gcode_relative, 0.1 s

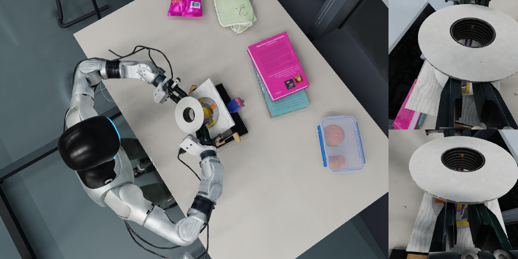R 313 -43 186, 30 90 -33, 74 0 67, 12. L 321 44 183, 36 -91 -22, -75 -13 -65, 12. Camera 157 -260 1229, 12 20 -97, 85 -53 0

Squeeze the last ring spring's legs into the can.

T1 G91 G1 X0.3 Y0.3 Z-0.3 A0.0 B0.0 C0.0 S8.9
T2 G91 G1 X0.0 Y0.0 Z0.0 A0.0 B0.0 C0.0 S8.6
